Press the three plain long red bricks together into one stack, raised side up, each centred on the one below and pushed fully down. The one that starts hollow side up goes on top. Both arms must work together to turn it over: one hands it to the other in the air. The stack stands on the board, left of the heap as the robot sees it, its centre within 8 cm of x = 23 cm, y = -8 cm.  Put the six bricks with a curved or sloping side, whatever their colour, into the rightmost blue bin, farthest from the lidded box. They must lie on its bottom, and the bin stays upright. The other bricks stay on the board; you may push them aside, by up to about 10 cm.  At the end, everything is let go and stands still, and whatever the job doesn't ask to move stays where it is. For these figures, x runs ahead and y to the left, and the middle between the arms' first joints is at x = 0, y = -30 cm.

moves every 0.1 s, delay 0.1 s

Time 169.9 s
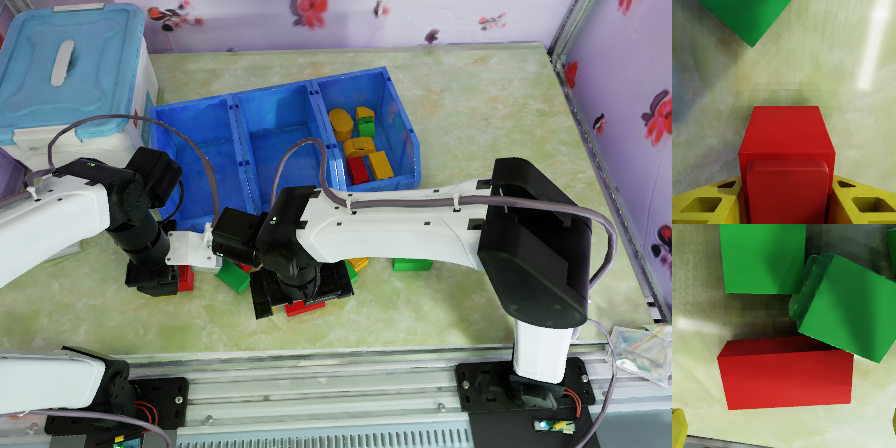C560 R484668310499600506597499525090 L429670321499600498511498401031

R498514500
R499514501
R500515501
R500516502
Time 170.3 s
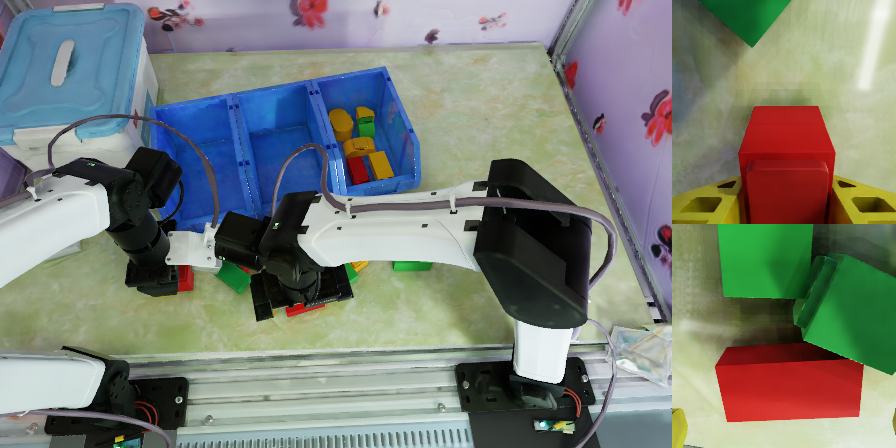C560 R484671310497600506597501525090 L429670321499600498511498401031

R500514502
R501512502
R502512502499500497500
R503512501499500497500
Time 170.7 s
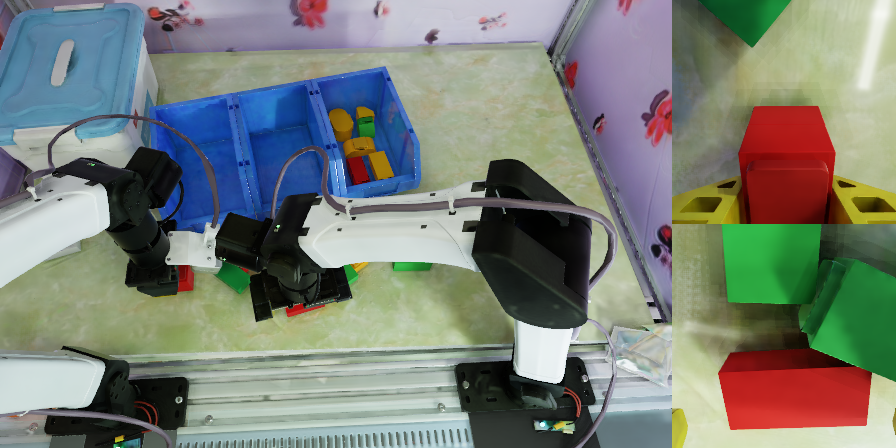C560 R483671311496600507597502525090 L429670321499600498511498401031

R503512501499500497500
R503512501499500497500
R503511501499500497500
R502509501499499497500
